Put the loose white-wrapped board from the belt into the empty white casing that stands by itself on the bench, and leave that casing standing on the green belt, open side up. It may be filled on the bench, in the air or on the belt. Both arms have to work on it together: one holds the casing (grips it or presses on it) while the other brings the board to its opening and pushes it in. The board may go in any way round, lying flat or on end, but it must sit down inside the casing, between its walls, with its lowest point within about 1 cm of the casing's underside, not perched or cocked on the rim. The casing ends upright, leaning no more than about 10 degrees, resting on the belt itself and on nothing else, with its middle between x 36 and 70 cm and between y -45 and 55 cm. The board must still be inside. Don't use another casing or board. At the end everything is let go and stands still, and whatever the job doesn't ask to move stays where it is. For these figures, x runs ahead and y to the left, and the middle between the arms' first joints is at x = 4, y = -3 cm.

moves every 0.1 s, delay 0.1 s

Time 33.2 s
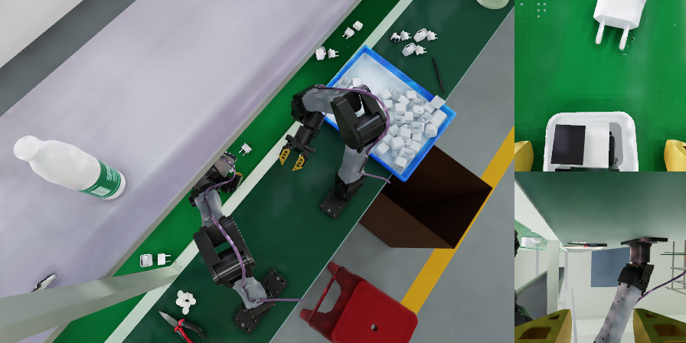C575 R522730318456544421588503453033 L471752323536573558586497450074

L498476470493500497500
L493461466495499498500
L489447469500500500500
L486439480506500503500
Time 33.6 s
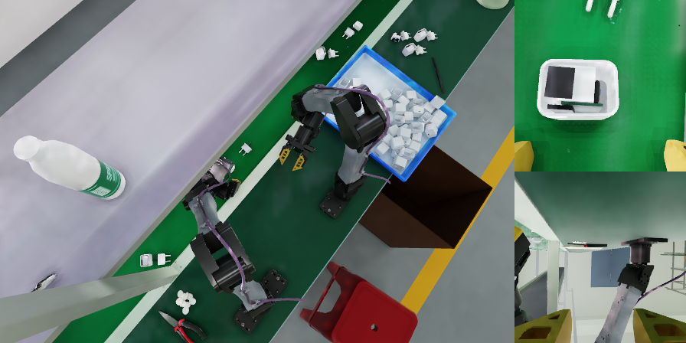C575 R522730318456544422588503453033 L469749314539576552587489452074

L486438489510501505500
L490447498511502504500
L495455502510502504500
L499464504509503503500
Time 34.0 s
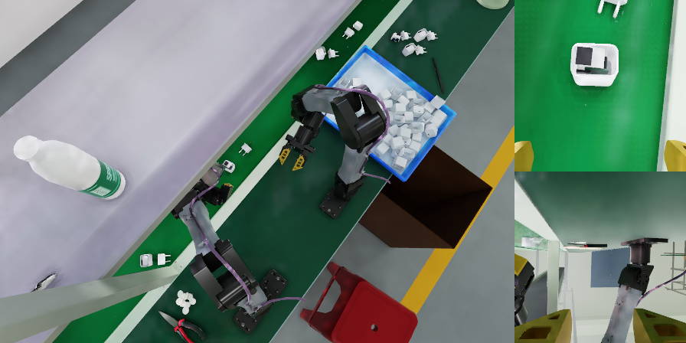C575 R522730318456544422588504453033 L463739309536576554588492454074

L502468505509502503500
L501469506509502503500
L500469507510502503500
L501470507510502503500
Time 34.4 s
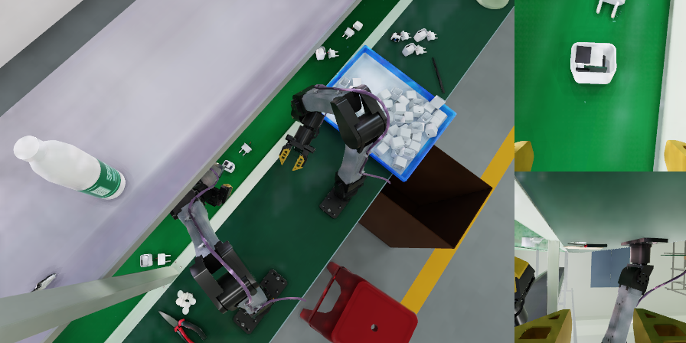C575 R522730318456544422588504453033 L464738308536576553588491453074

L500470508510502503500
L500472507509501503500
L500480506506501502500
L500490504503500501500
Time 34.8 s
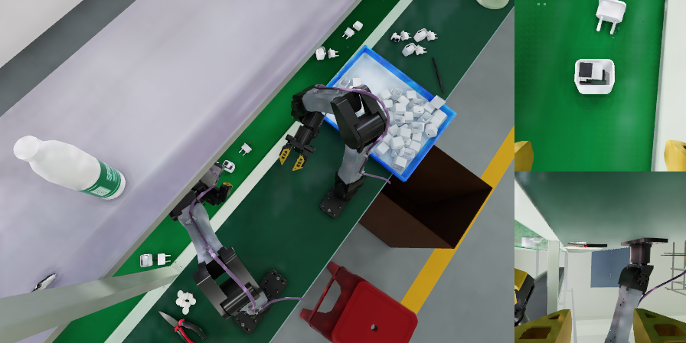C575 R522730318456544422588504453033 L464732309535574558587496452074

L500498502
hold
hold
hold
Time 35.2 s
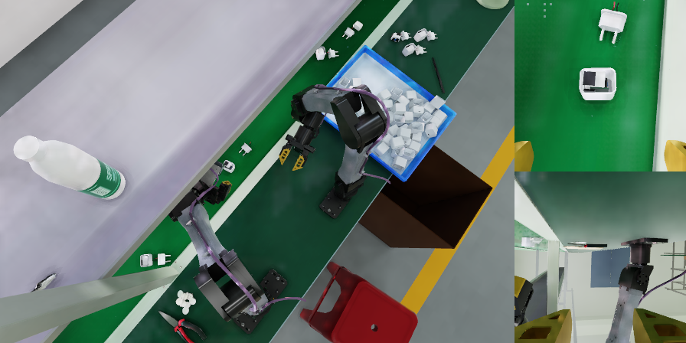C575 R522730318456544422588504453033 L464730310535573559587497451074

hold
L500502500
hold
hold
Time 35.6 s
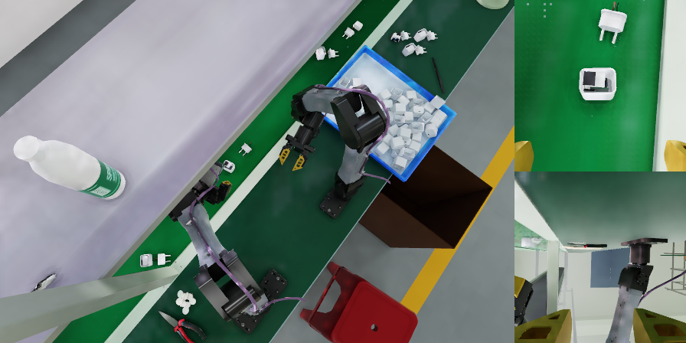C575 R522730318456544422588504453033 L464730310535573559587497451074

hold
hold
hold
hold
